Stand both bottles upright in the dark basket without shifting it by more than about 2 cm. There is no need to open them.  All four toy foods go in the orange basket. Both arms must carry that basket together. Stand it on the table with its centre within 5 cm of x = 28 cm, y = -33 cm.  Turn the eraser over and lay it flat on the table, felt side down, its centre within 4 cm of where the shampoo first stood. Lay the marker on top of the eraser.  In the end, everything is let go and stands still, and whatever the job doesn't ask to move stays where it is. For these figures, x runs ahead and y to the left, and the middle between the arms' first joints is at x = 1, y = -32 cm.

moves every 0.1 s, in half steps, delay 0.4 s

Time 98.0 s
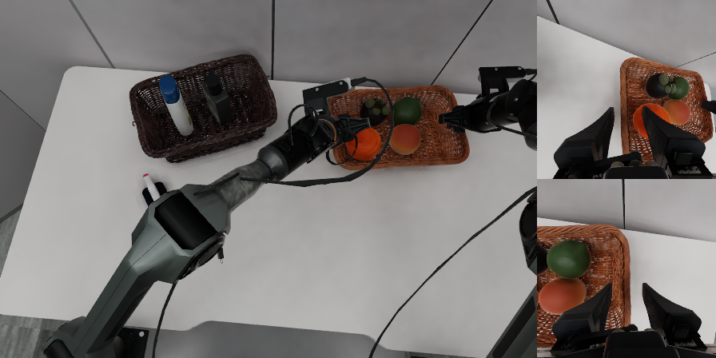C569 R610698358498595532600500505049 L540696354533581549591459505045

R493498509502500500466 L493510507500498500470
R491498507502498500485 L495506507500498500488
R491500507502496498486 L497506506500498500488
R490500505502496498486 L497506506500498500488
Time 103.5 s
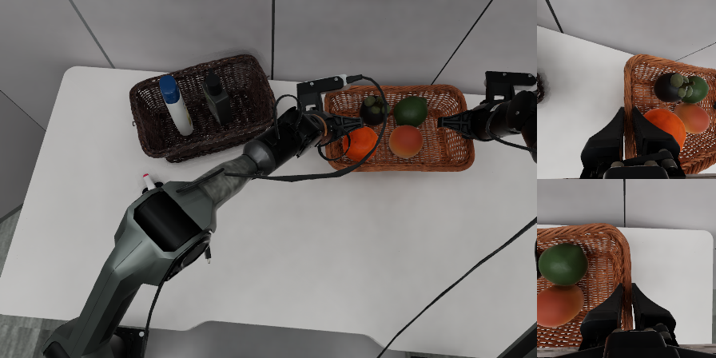C569 R603685346503593536600500493014 L534688350537581544592460496012

R408518394492514503490 L416516441496514502490
R408520390490516503490 L418520439494516505490
R407522384488516503490 L418524435492516505490
R409524378484516501490 L419528427490518505490
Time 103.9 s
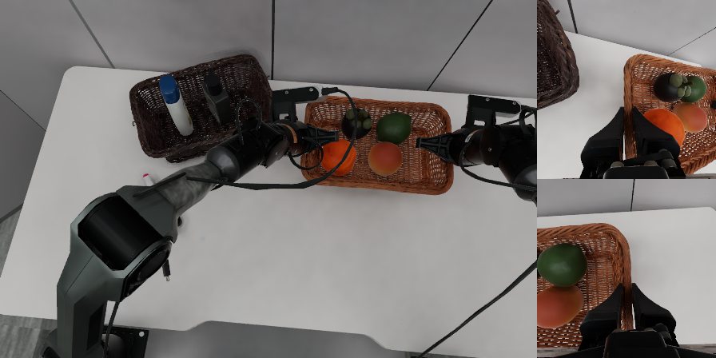C569 R590684332506593537599501483014 L521685342542581542591460486012

R410524373482516500490 L423534421488518505490
R412524371482516498490 L426538416484520505490
R414524367482516496490 L430544410482522506490
R416528365481516494490 L431554404478526506490
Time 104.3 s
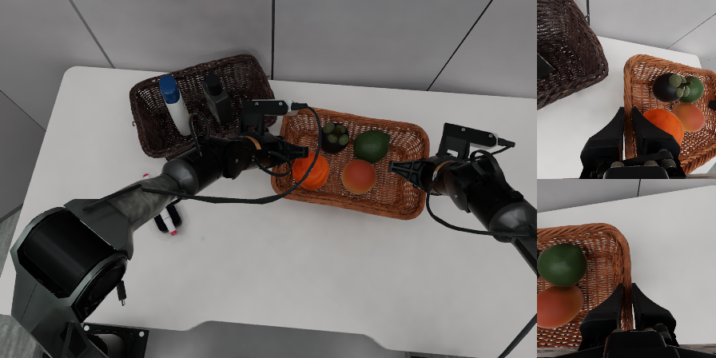C569 R575684319507591540597504475014 L507683335546579542589460478012

R420532367481514492490 L435562399476528504490
R435548379481512490490 L451582402474528502490
R448562392483510489490 L466598407472530498490
R470572414485506487490 L485610421470528497490
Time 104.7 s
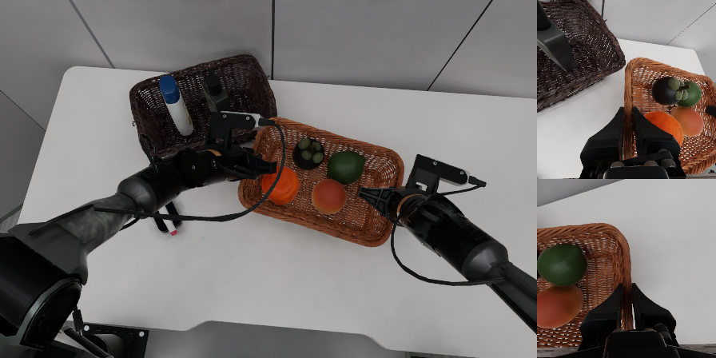C569 R559685304507592539593508464014 L494681329547577543588463471013

R488574431487504487490 L498612434469526495490
R506562449487500485490 L511600441469522493490
R512548459489496485490 L515586442471518491490
R517532466488492483490 L515572440471514491490
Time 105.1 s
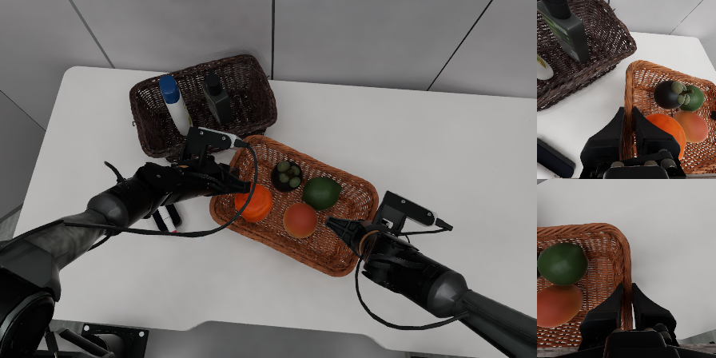C569 R547691291509593535589509455014 L485686323547578541587467463012

R519524468488492483490 L515564440471512489490
R519518470488490483531 L513558439471512489533
R521516470490490483531 L515554438471512489533
R520510472491496487523 L512556437469512489524
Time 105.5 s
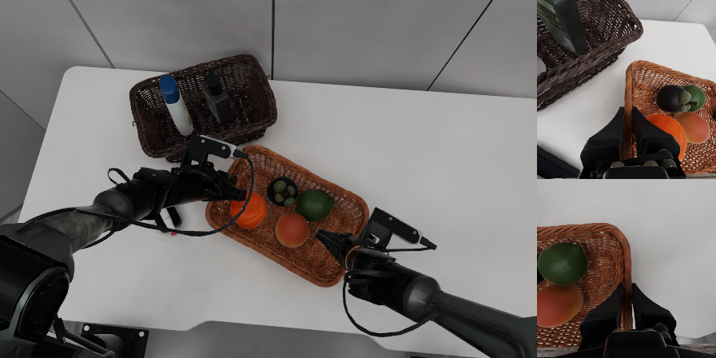C569 R545698289509594534587509451014 L484693323547580538586469460012

R514500481495506492505 L512562431467512491505
R513498483495510494500 L510568427467512491500
R513498483496510496500 L508564431469512493500
R511498487496510498500 L507550445475510494500
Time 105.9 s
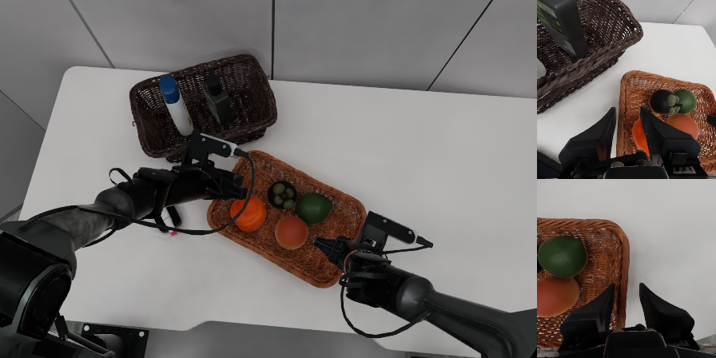C569 R546701287512594532591503459043 L485691325548578540586468459043

R507498489498508500500 L511526463483508493500
R503498494 L512510479489506493500
R502498496 L509506485494506497500
L505502491
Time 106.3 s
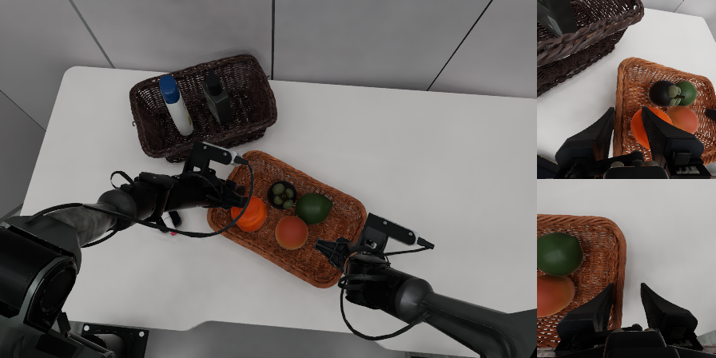C569 R547701285514594531590500457044 L485698319550581530584463460043

L504500496
hold
hold
hold
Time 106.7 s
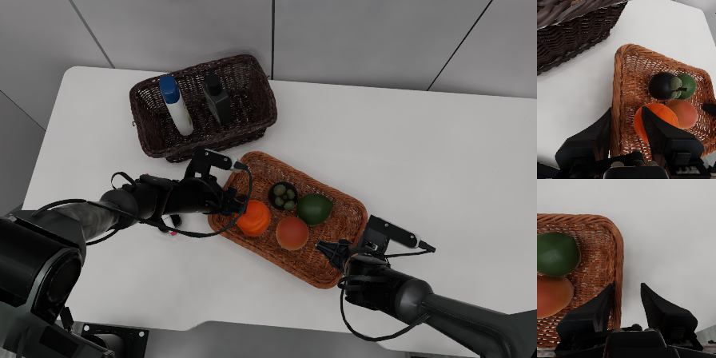C569 R547701285515594530590500456044 L486699316552581526582460460043

R498482496 L492486497
R495466490 L483474491
R515434491500502500507 L452444484500500500508
R536410495500500500507 L426420484502498500508
R573412512500500500512 L399412489502498502512
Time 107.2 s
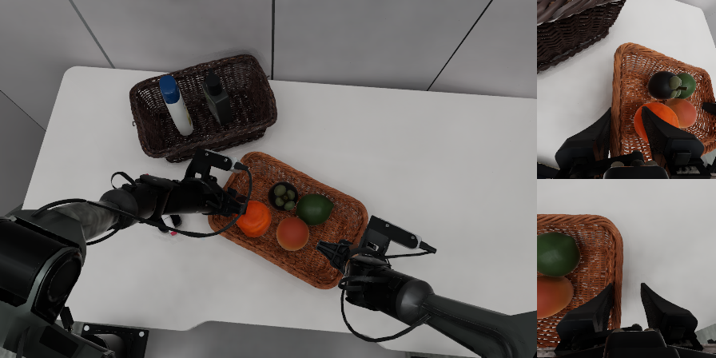C569 R548700284515594530589500455044 L486699316553581525582459460043

R605426525500500498510 L381416495502498504509
R622444539500498498513 L371424497502500504513
R628454545502496498509 L368426502504502504509
R631458547502494498513 L368426506506502501513
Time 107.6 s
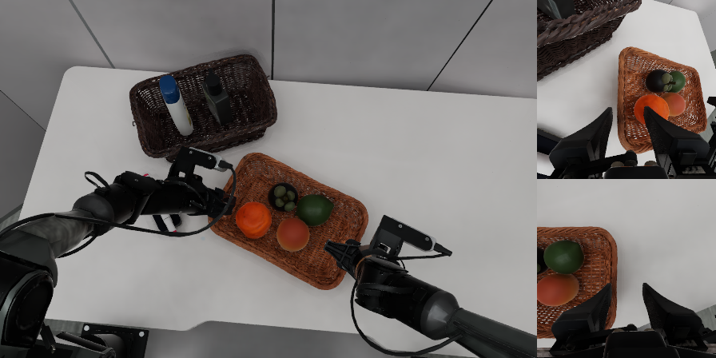C569 R553688283515594530589500454054 L476689313553581525582458460055

R631456549504494500509 L368424508506502501509
R617458548504492500511 L380430507506502503511
R605456551506492499507 L390436508506502503507
R576466543508492499506 L418452507506502503506
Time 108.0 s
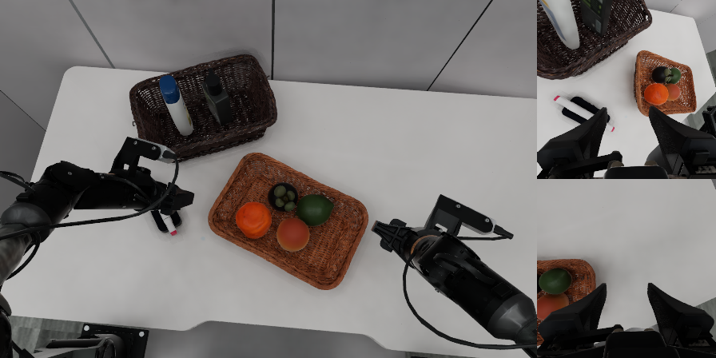C569 R575680288517594528588498452071 L455678312553581524582458462071

R553474535508494499500 L442464507504502504500
R528484526506496499500 L470482507
R514490523506498499500 L485490507
R506494520 L493494509
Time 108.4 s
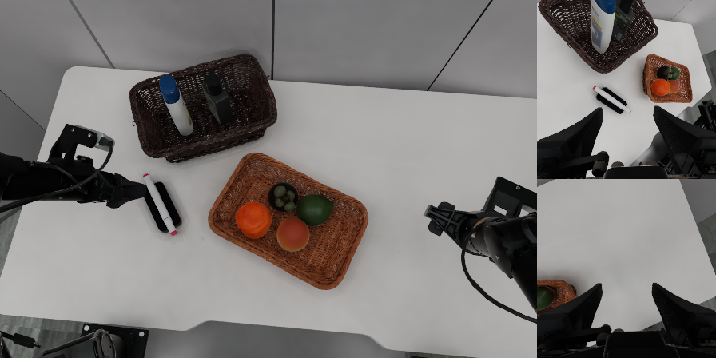C569 R593674293516595527588498453082 L436668313553581525582458461083

R504496518 L493494509
R504496518 L493494511
R504496518 L493494511
R503496516 L495496509
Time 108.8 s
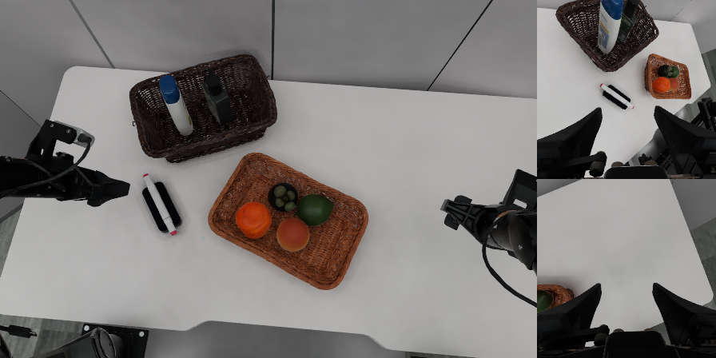C569 R596673294516595528589499454083 L434666312553582523582458461084

R503498510 L497498506
R503498506 L498498504
R500500502 L498498504
L498500504
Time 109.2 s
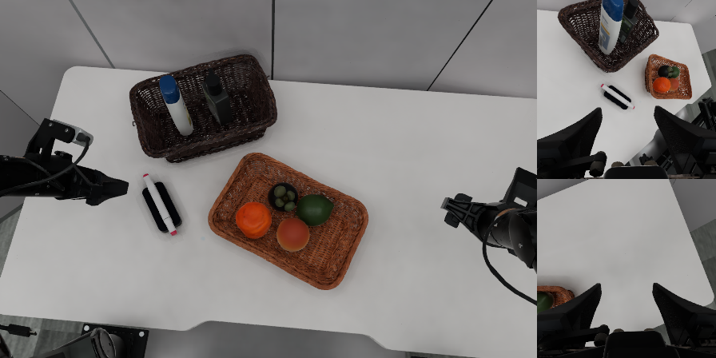C569 R596673296516594529589500454083 L433666313553582524582459460084

hold
hold
hold
hold
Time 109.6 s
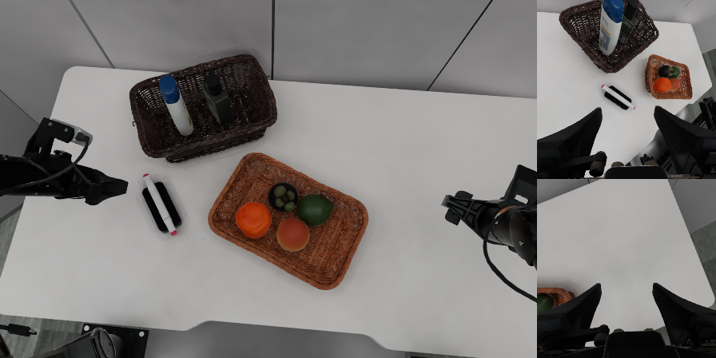C569 R596673296516594530589500454083 L433666313552582524582459460084

hold
hold
hold
hold
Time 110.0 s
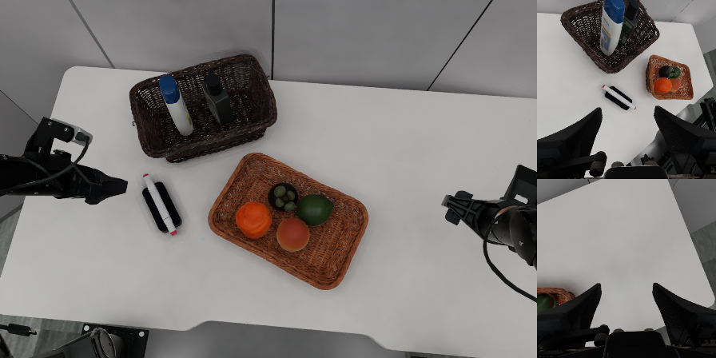C569 R596673296516594530589500454083 L433666313552582525582460460084

hold
hold
hold
hold
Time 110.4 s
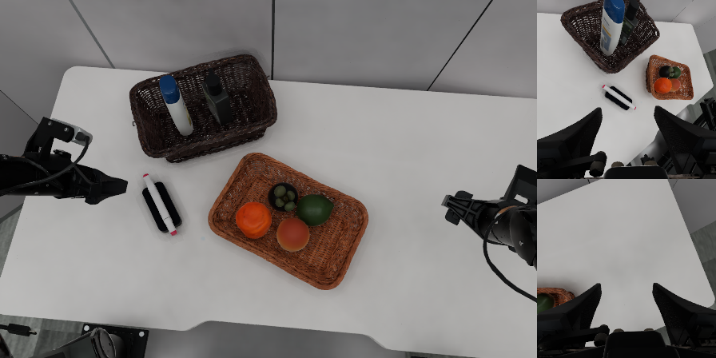C569 R596673296516594530589500454083 L433666313552582525582460460084

hold
hold
hold
hold
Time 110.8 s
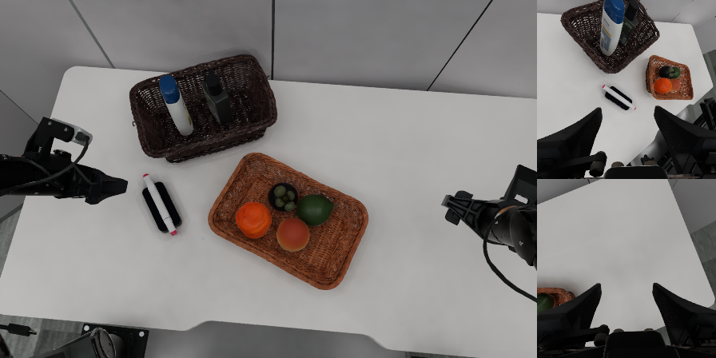C569 R596673296516594530589500454083 L433666314552582525582460460084

done
